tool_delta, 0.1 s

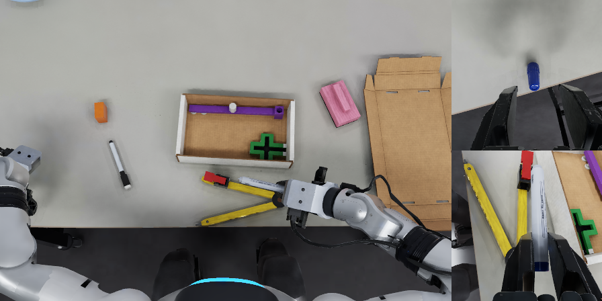R 103 853 177, -69 65 33, 22 -25 94, 13. L -392 896 149, -5 99 -16, 94 -1 -33, 36. Camera 938, 0 96 28, 100 0 0

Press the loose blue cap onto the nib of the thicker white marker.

R500500500500500500487 L499496511501499500501
